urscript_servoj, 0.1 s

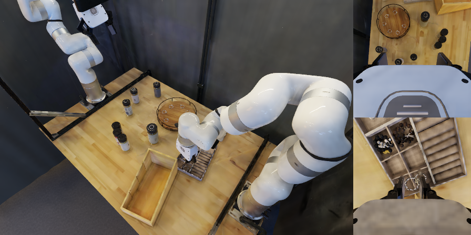R joints 181 5 -179 25 -4 29 110, -19 -200 66, -1 1 -100, -24 -97 -1, 27. L joints -8 -56 5 56 9 85 -4, 39 278 488, 6 -41 -91, -100 -7 -3, 89. Camera -386 -436 895, 50 40 -77, 62 -79 0
servoj([3.1643, 0.0845, -3.1314, 0.4399, -0.0683, 0.5083, 1.9180]) # right
rq_move(178) # right
servoj([-0.1394, -0.9743, 0.0949, 0.9739, 0.1610, 1.4886, -0.0779]) # left
rq_move(0) # left

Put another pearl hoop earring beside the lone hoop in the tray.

servoj([3.1778, 0.0681, -3.0992, 0.3748, -0.0897, 0.4328, 2.0036]) # right
rq_move(209) # right
